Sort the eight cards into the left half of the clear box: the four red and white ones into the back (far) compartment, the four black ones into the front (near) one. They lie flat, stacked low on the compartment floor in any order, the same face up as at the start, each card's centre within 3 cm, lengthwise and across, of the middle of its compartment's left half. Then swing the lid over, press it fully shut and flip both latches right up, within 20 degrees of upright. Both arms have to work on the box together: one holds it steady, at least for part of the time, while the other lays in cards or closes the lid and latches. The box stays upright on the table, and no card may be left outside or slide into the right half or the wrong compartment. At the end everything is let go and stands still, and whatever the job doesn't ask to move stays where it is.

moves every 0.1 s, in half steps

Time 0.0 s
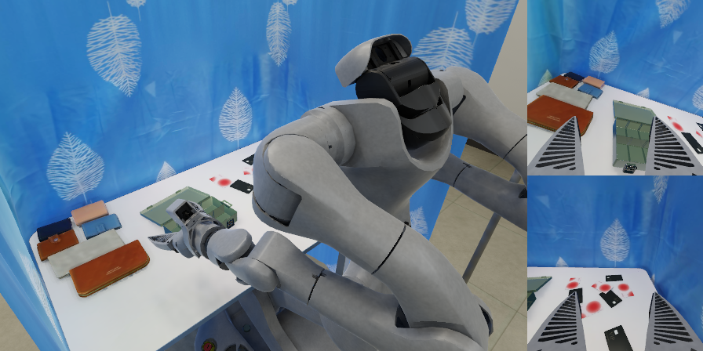C534 R539644503440538571576499565119e629600366 L442648419441540570565471570119e557601304

R473486501499488504500 L483500486500500500476
R446474502501478508500 L466500472500500500476
R407460508504468508500 L464500472500500500489e470510477
R382456510505462507500 L467500474e460504466
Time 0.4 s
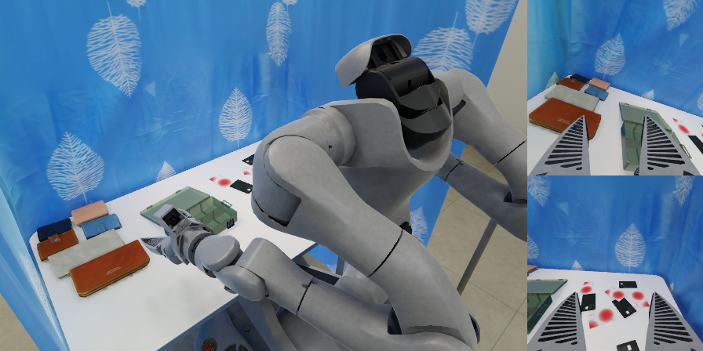C534 R530641503430536562567502574119e629611374 L436647414441539570564471571093e554602303

R361460516510464501500 L482502487
R351468521515470494500 L496502499
R350482525522476487500 Le473488470
R355490532528480479500 Le467482462
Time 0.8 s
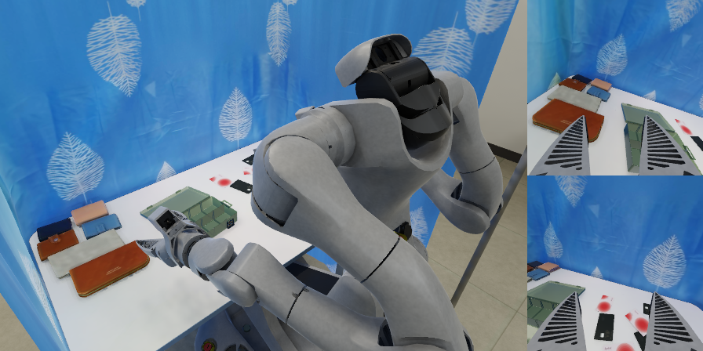C534 R497637504419535547547491588119e620636410 L434647412441540570564471571094e549602298

R358502537536484473500e429550692
R360506544541488470500
R366514547548490468500 Le478486476
R370512552554492467500 Le471484470
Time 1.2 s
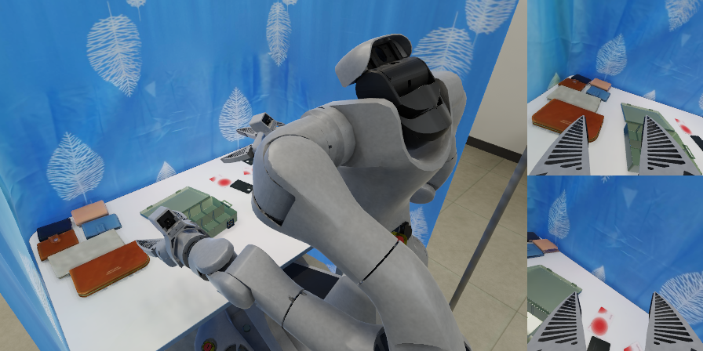C534 R469643508422540549532459585119e605641442 L434647413441540570565471570094e546600295

R382514552555490466500
R391508555556488468500
R404504555556486468500
R413504550554484467500 Le480488480
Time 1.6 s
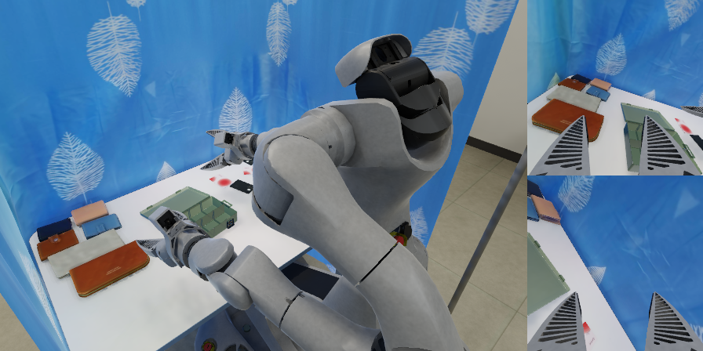C534 R448650512426540554509426566119e588634465 L434647412441540570565471571094e545599293

R426498547552482466468 Le480488480
R433494545550480466468
R445488543545476465484
R452482538543474465500
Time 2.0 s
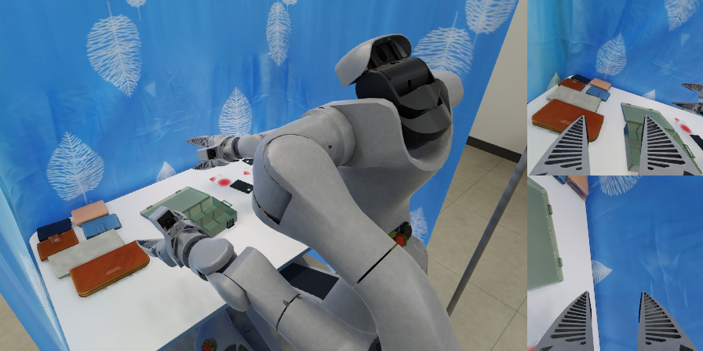C534 R436656516427543554477411539085e577620483 L434648412441540570565471570094e543598291

R463472534539472463500e464406577
R474470531536470460500e470400569
R492474525531468458500 Le486492488
R504470527526468454500 Le485492487
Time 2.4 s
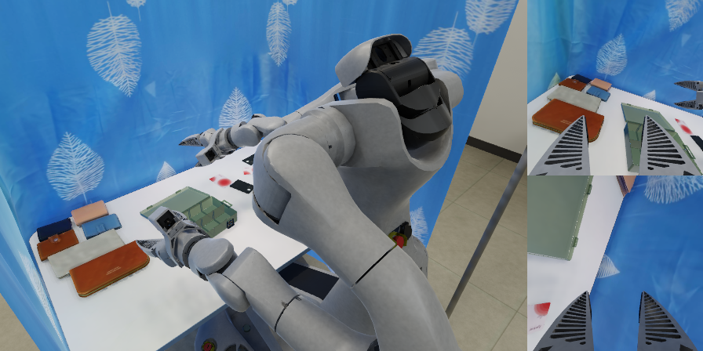C534 R434657518431555548443419511085e572601496 L434647412441540570565471571094e541597290

R518464525522470453500
R527462523520470451500
R547470519513472448500
R560478516507474446500
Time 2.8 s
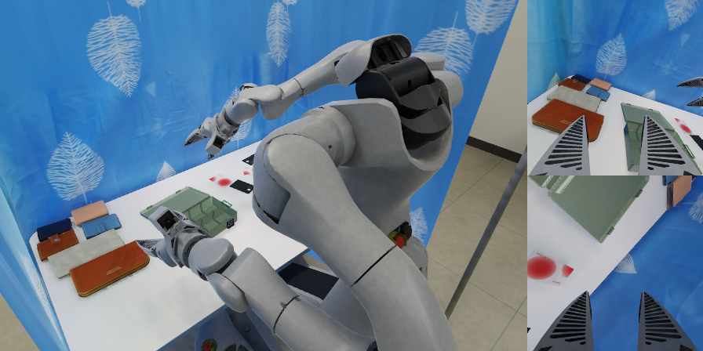C534 R443655520446574540417445490085e570579504 L434648412441540570565471570094e541597290

R573486512502476444500
R586496507498478443500 Le486492488
R599512500488482443500 Le486492488
R608526497481486445500
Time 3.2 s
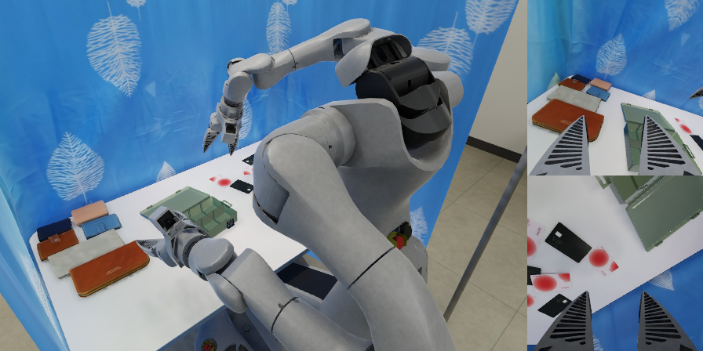C534 R459656520472590532405477480085e568567505 L434648412441540570565471570094e539596288

R599538495475490455500
R590548492471494463500
R566544493475498474500e483492496
R546536492480500483500e485486496
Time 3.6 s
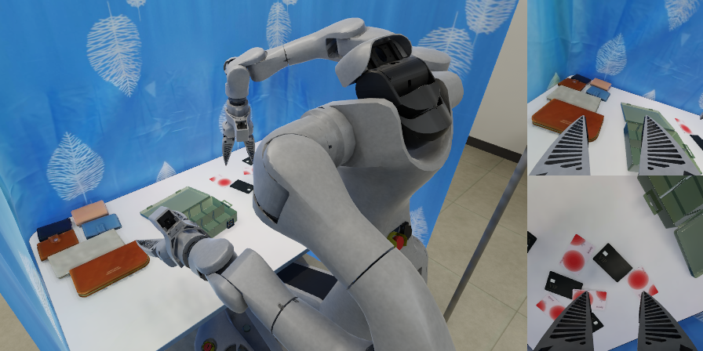C534 R479667518498599511402501478085e565566504 L434648412441540570565471570094e539596288

R510504501493500496500 Le488492490
Le489494491
hold
hold
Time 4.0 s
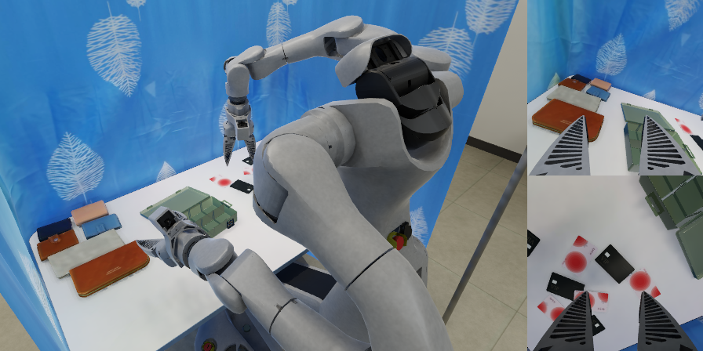C534 R480667519499600510402501478085e564565504 L434648412441540570565471570094e538595287

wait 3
R518510523498504499500
R532520546501508498500
R548532567503512497500
R556538579503514497500e522504505
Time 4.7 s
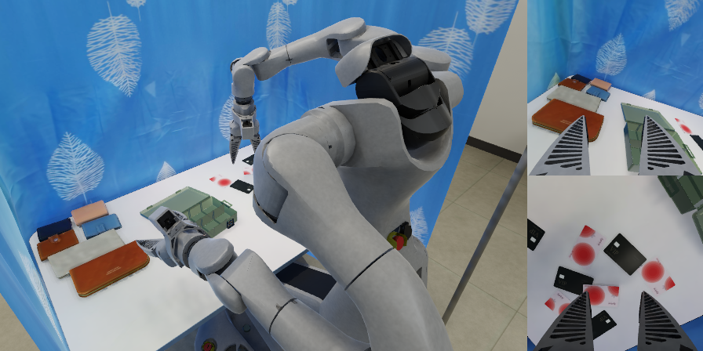C534 R487671528501599510401502484085e567566505 L434648412441540570565471570094e538595287

R548532567501512498500e515498504
R527512546500508500500
R510504522
R506504508
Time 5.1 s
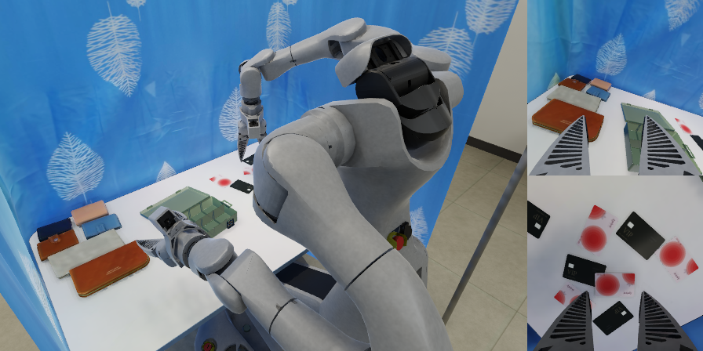C534 R492674536502599511401503489085e569566505 L434648412441540570565471570094e538595287

R503504500
R503504500
R501504498
R501504498
hold
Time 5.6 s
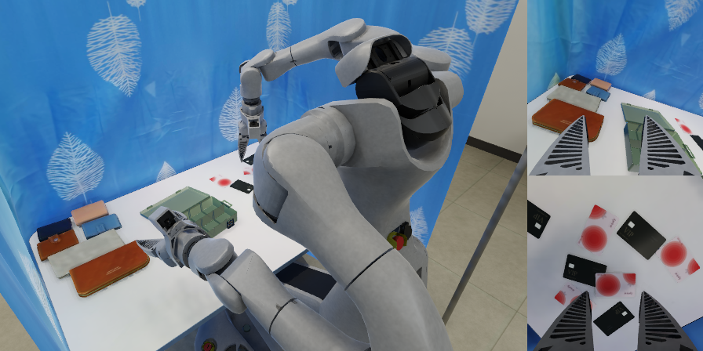C534 R492674536502599510401503489085e569567505 L434648412441540570565471570094e538595287

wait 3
R501520498
R501542498
R504546501
R503540503
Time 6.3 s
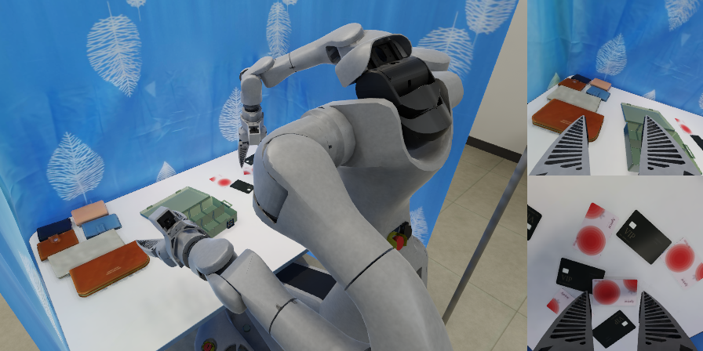C534 R492681535501600509401503488085e568569505 L434648412441540570565471570094e538595287

R502526504
R503516505e493494499
R502510507e493488499
R494498508
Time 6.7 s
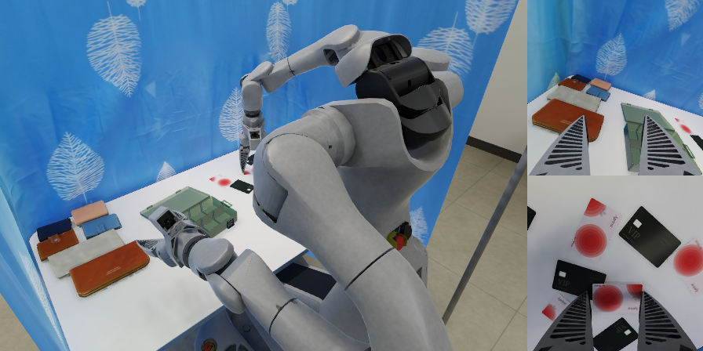C534 R493685535502600510401503488085e567570504 L434648412441540570565471570094e538595287

R495500506
R498504506
R499506504
R500508503
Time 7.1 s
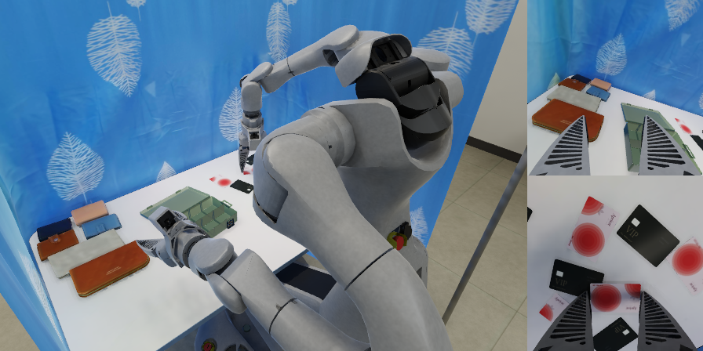C534 R492685535502600510401503488085e566570504 L434648412441540570565471570094e538595287

R500506506
R500506506
R500506506
R500504506e497492500
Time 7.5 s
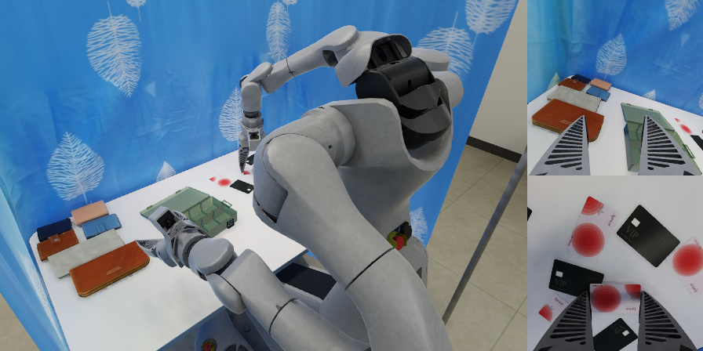C534 R492686535502600510401503488085e566570504 L434648412441540570565471570094e538595287

R500504506e497492500
R500504506
R500504506
R500504506
R500504506
R500504506
R500504506
R500504506
R500504506
R500504506
R500504506
R502502504
R500500503
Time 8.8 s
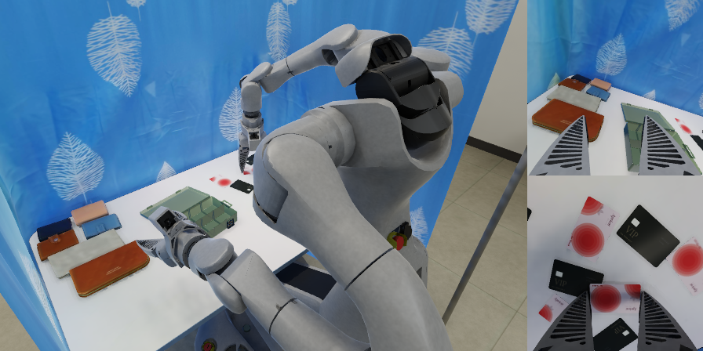C534 R492686535502600510401503488085e566569504 L434648412441540570565471570094e538595287

R500498503503502500488
R500500503503502500488
R502500504503500500493
R503500505501500498495
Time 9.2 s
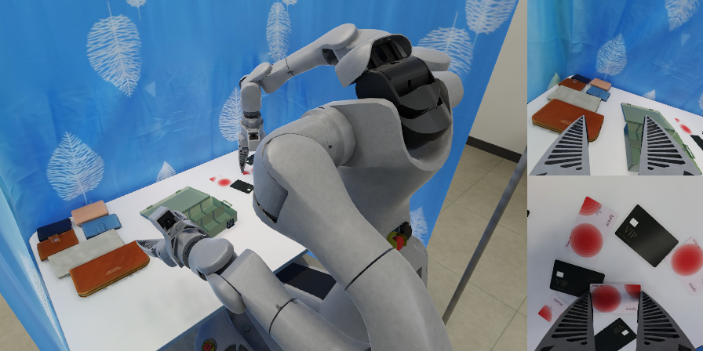C534 R492686535502599511401503489080e566569504 L434648412441540570565471570094e538595287

R503500505500500500494
R503500503500500500495
R502500501500500500505
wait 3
R496474492
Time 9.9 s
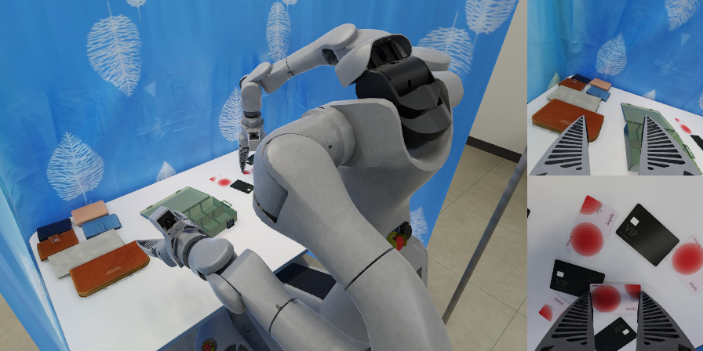C534 R492685535502599510401503489079e566568504 L434648412441540570565471570094e538595287

R490448484
R468430460502496501500
R451426437500490503500
R434450410500480503500
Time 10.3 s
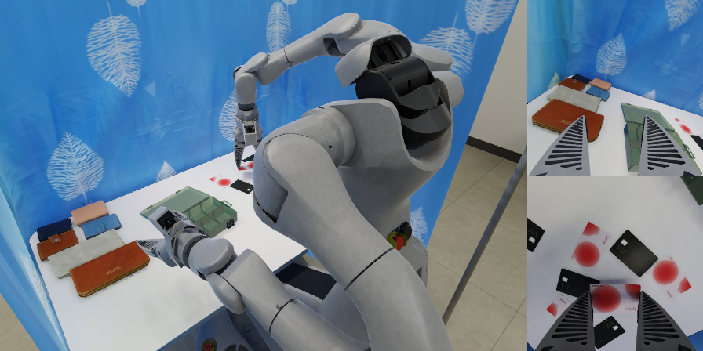C534 R487675525502599511401504483079e564562504 L434648412441540570565471570094e538595287

R424474394500474503500
R423492380500468503500
R422496379500468503500
R420496380500468503500
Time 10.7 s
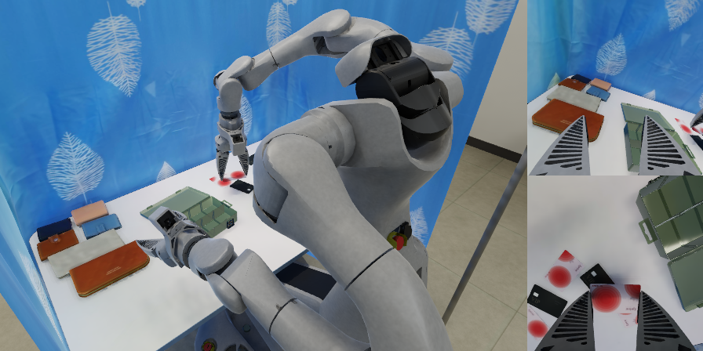C534 R474673505499599511406503466079e556559501 L434648412441540570565471570094e538595287

R420500378499466502500
R423502374499466502500
R426502374499466502500
R426502374499466502500
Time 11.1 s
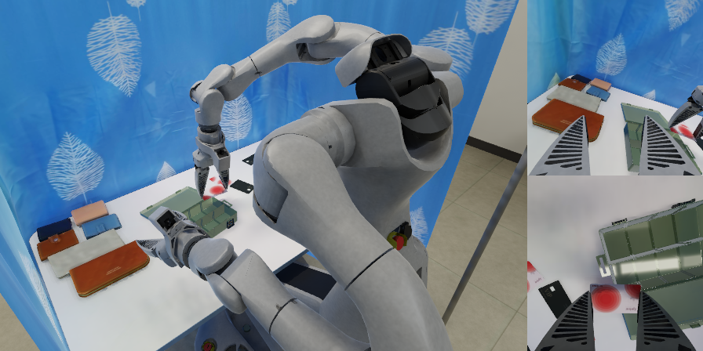C534 R459673482495599509416501446079e542561492 L434648412441540570565471570094e538595287

R426504374499466502500
R432504382500468500500
R437504389500470500500
R453502416499478502500
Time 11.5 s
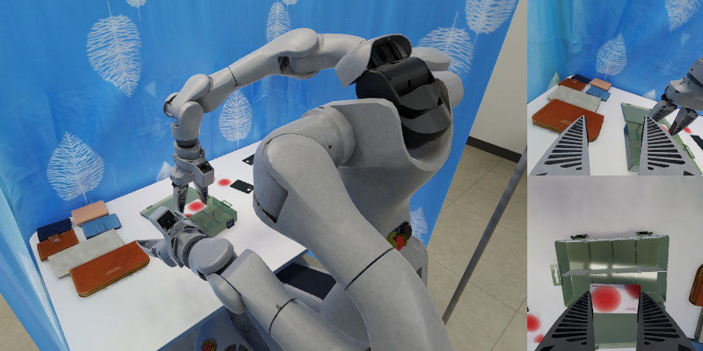C534 R445673458493599508431501428079e528567478 L434648412441540570565471570094e538595287

R469502440499484502500
R483500470499492502500
R490498484
R495498493
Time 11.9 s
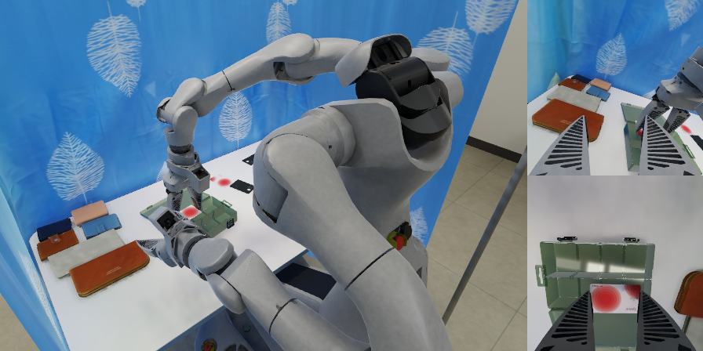C534 R442673453492599507434500425079e525569473 L434648412441540570565471570094e538595287

R497498495
R497498495
R495498496
hold
hold
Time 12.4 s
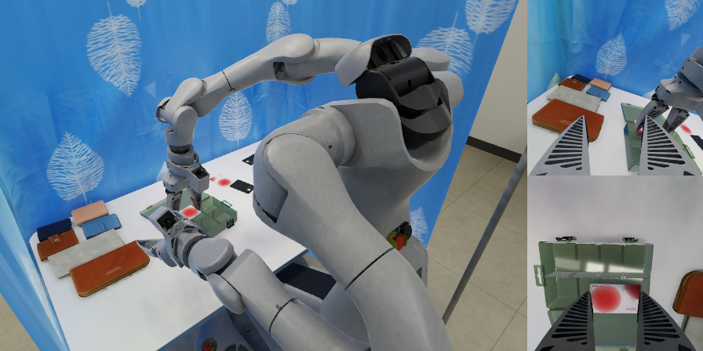C534 R442673453492599507434500424079e525569473 L434648412441540570565471570094e538595287

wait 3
R500520500
R501542498500502500500
R506552500
R503550503
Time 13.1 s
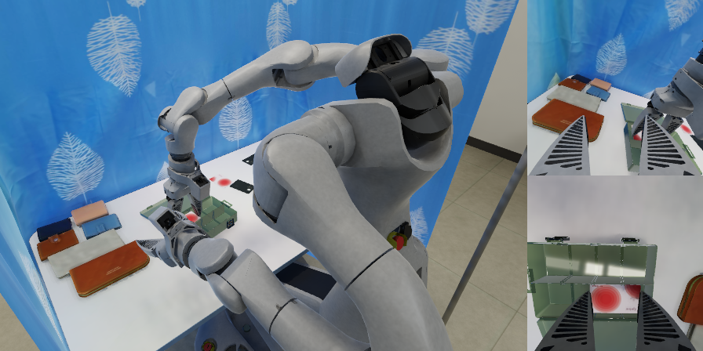C534 R442680452492599507434500424079e525573472 L434648412441540570565471570094e538595287

R502538504
R503530503
R503516503501502498514
R503508503501502498508
